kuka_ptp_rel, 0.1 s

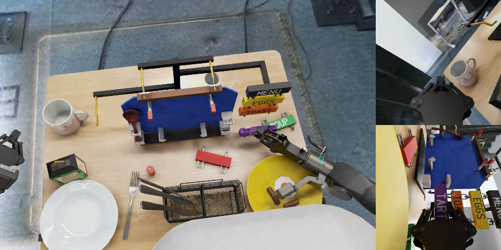R joints -1 52 -47 -74 -64 -20 -54, 361 -199 81, 65 76 0, -1 1 100, 30. L joints 14 95 48 -95 -19 -41 37, 402 422 203, 92 -34 -18, -36 -62 -70, 0. Camera 96 43 912, 36 -5 -93, -13 -99 0

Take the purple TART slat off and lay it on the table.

R: PTP_REL {A1 0.13, A2 1.25, A3 0.04, A4 -1.13, A5 1.25, A6 -1.89, A7 1.84}
R: GRIP(0.0)
